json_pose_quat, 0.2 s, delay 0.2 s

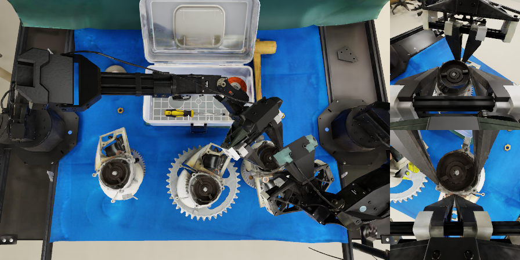R -140 -189 156, 31 21 -93, 48 -88 -4, 0. L -92 -166 182, -69 -62 -38, -68 73 5, 52. Camera -156 9 784, 21 0 -98, 0 -100 0
{"right": {"position": [-0.140, -0.189, 0.156], "rotation": [0.066, -0.952, -0.241, -0.178], "gripper": 0.000}, "left": {"position": [-0.092, -0.166, 0.182], "rotation": [0.525, 0.318, -0.767, 0.185], "gripper": 0.052}}

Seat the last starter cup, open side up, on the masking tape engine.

{"right": {"position": [-0.138, -0.190, 0.154], "rotation": [0.065, -0.952, -0.241, -0.180]}, "left": {"position": [-0.095, -0.166, 0.198], "rotation": [0.528, 0.312, -0.764, 0.203], "gripper": 0.011}}
